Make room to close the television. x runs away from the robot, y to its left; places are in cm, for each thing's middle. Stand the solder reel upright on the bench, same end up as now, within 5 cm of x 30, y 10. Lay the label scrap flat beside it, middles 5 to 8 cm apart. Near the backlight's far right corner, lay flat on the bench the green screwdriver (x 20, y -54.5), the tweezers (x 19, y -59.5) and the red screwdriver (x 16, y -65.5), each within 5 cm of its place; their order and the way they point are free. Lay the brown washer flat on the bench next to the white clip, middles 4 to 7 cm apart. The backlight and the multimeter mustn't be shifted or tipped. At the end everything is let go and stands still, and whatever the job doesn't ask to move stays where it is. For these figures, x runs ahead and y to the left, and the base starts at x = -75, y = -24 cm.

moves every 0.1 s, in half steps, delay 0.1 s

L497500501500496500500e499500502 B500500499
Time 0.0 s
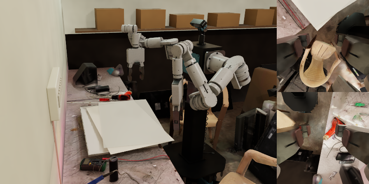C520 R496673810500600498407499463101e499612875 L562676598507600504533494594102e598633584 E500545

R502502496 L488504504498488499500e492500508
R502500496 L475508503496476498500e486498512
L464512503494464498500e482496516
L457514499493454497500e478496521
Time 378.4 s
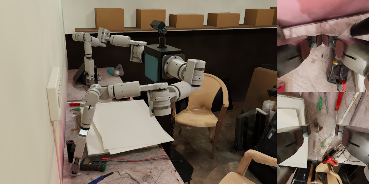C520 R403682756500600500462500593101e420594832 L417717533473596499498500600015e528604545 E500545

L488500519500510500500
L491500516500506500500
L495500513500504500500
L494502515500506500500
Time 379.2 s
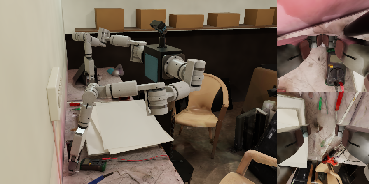C520 R403682756500600500462500593101e420594832 L414717538473596502508501600015e524604548 E500545

L497500512500506500500
L496500509500506500500
L497500507500506500500
L499502508500506500500
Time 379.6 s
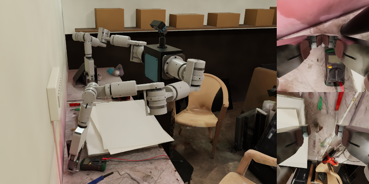C520 R403682756500600500462500593101e420594832 L413717541473596503513501599015e524605548 E500545

L499502508500506500500
L499500508500506500500
L500500506500506500500
L500500506
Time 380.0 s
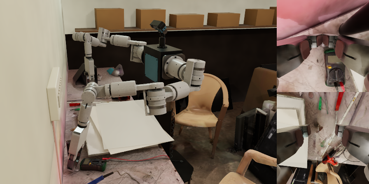C520 R403682756500600500462500593101e420594832 L413717542473596504518501598015e523605549 E500545

L500500506500504500500
L500500504500506500500
L498500504
L498502504500504500500
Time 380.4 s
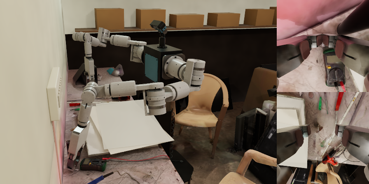C520 R403682756500600500462500593101e420594832 L413717543473596505521501598015e523605549 E500545

L500500506
L500500506500504500500
L500500504
L500500504500504500500
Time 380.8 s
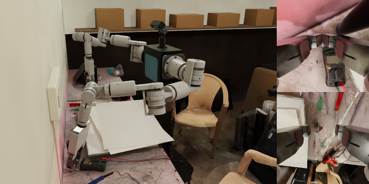C520 R403682756500600500462500593101e420594832 L413717544473596506524501597015e522605549 E500545

L500502504
L498500504500504500500
hold
hold
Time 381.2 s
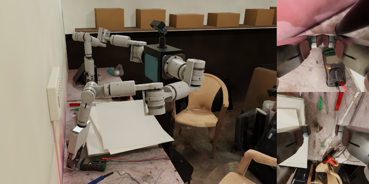C520 R403682756500600500462500593101e420594832 L412717545473596507526501597015e522605550 E500545

hold
hold
L501500509500504500500
L500502515500510500500
L499500517501510498500
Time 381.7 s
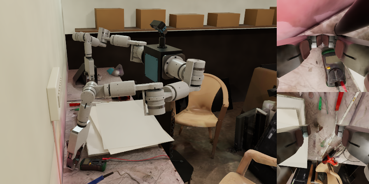C520 R403682756500600500462500593101e420594832 L412717546473596507528501596015e522605550 E500545

L501500518501508498500
L503500519499506497500
L505500515
L502500512
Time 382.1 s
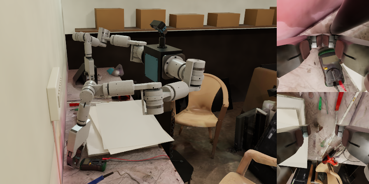C520 R403682756500600500462500593101e420594832 L413717550475596509534500594015e520605551 E500545

L504500510499502497500
L504500510
L503500508499502497500
L505500509498502495500
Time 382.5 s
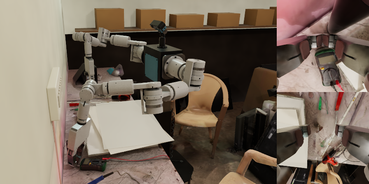C520 R403682756500600500462500593101e420594832 L414717552477597508535500594015e519605552 E500545

L502500510498502495500
L502500510498502495500
L503500508
L501500507499502497500
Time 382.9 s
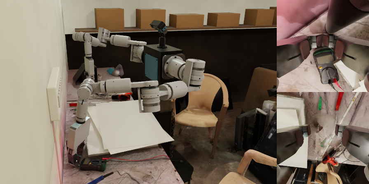C520 R403682756500600500462500593101e420594832 L415717554480598507536500593015e516604555 E500545

L502500505500504496500
L502500505
L502500505499500497500
L502500505497502497500
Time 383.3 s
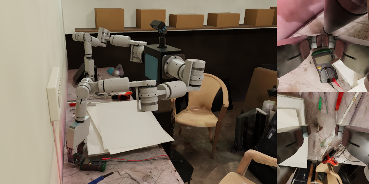C520 R403682756500600500462500593101e420594832 L415717555483598507538500593015e514604558 E500545

L500500504
hold
L501500503
L502500505499498497500
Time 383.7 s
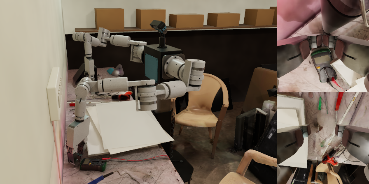C520 R403682756500600500463500593101e420594832 L415717556484599506538500592015e513604559 E500545

L502500505e492498508
L500500504
L501498503
L503500503
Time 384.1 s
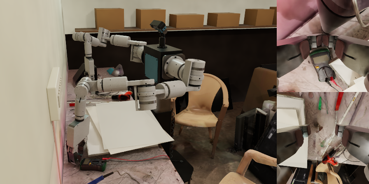C520 R403682756500600500462500593101e420594832 L416717557485599506538500593015e512604560 E500545

L503500503499498497500
L501500503
hold
hold
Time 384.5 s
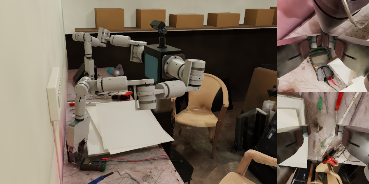C520 R403682756500600500462500593101e420594832 L416717558486599505537500593015e512604561 E500545

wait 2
L502500505501494498500
L504500512499486497500
L504500517497478497500
L506500516500474496500
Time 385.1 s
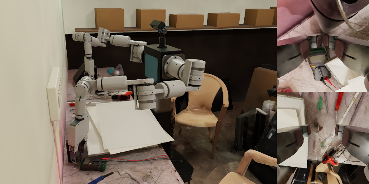C520 R403682756500600500462500593101e420594832 L417718559487599504529500596015e511603562 E500545

L506498518500476496500
L504500517499478497500
L501500518499480497500
L504500517499480497500
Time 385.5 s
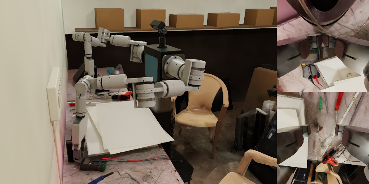C520 R403682756500600500462500593101e420594832 L418718563490599501511500599015e510602563 E500545

L501498518500480500500
L501498518500480500500
L502498516500476500500
L500500515499474502500
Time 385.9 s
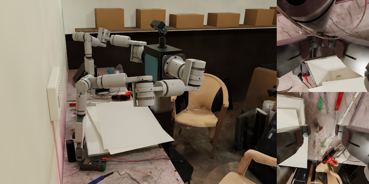C520 R403682756500600500462500593101e420594832 L418718567490600500496500600015e510600564 E500545

L498500514498476504500
L498498516500482506500
L498498510500492504500
L497498507498496504500
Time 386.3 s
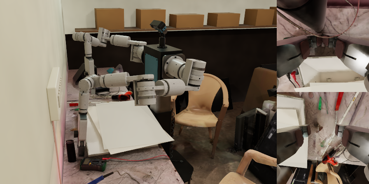C520 R403682756500600500462500593101e420594832 L418718570488599497478500598015e512598562 E500545

L494498508498496506500
L496500509498498506500
L494500508498500506500
L492498508500500506500
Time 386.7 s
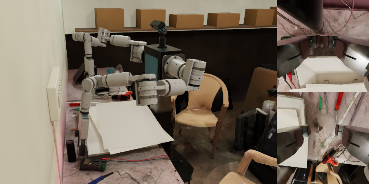C520 R403682756500600500462500593101e420594832 L417717572484599495476501597015e513597559 E500545

L495498507
L496500505498500504500
L496500505
L498500506498500504500
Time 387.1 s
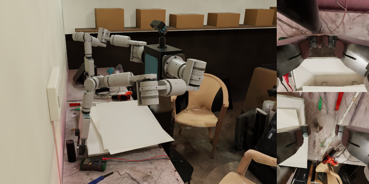C520 R403682756500600500462500593101e420594832 L416717573481598495475500597015e515597558 E500545

L496500505
L496500505500500504500
L496498505
L497498501499500502500
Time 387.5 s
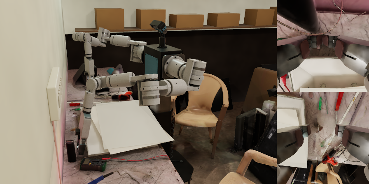C520 R403682756500600500462500593101e420594832 L415717574478597494475500597015e516596557 E500545

L497500501
L498500504499500502500
L497500503
L497500503499500502500
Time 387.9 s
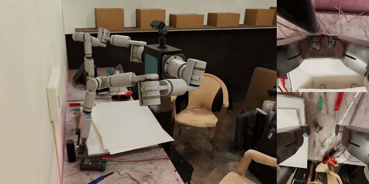C520 R403682756500600500462500593101e420594832 L414717575477597494475500597015e516596556 E500545

L497498503
L496500505499502502500
L497500503
L497500503501500503500
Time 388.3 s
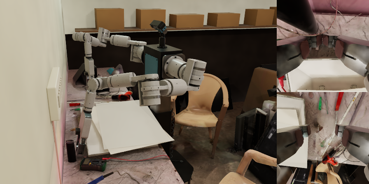C520 R403682756500600500462500593101e420594832 L414717576475597493476500597015e517596556 E500545

L497500503
hold
hold
hold
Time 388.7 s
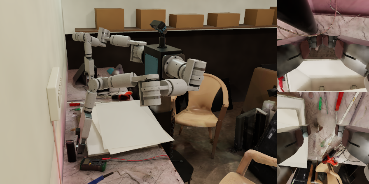C520 R403682756500600500462500593101e420594832 L413717576474596494475500597015e517596555 E500545

hold
L504490500
L507480499
L509486495500500494500
L508496492501500492500
L507498494501500492500
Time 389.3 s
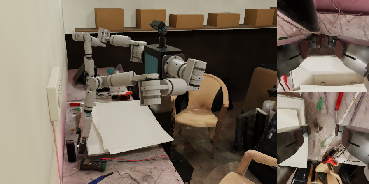C520 R403682756500600500462500593101e420594832 L415716575477597494475500597015e517595555 E500545

L508498492502500494500
L504500495502500496500
L506500496500500494500
L505500493
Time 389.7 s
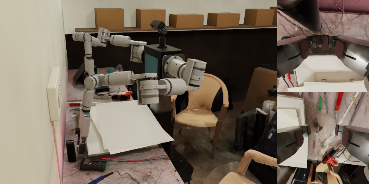C520 R403682756500600500462500593101e420594832 L417715573482598495475500597015e515595558 E500545

L503500497502500496500
L506500496
L503500497502500496500
L505502498
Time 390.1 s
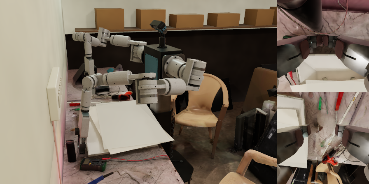C520 R403682756500600500462500593101e420594832 L418715572485599496475500597015e514595559 E500545

L503502499
L503500497501500498500
L503500497502500496500
L503500497
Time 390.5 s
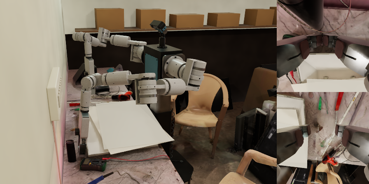C520 R403682756500600500462500593101e420594832 L419715572487599496475500597015e513596560 E500545

L503502499
L503504499499500497500
hold
L500504500
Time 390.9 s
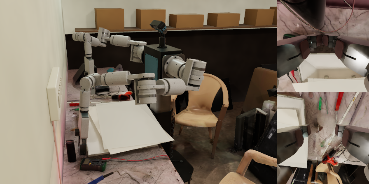C520 R403682756500600500462500593101e420594832 L419716571488599497474500597015e512596561 E500545

L501504498
L503504499501500498500
hold
hold
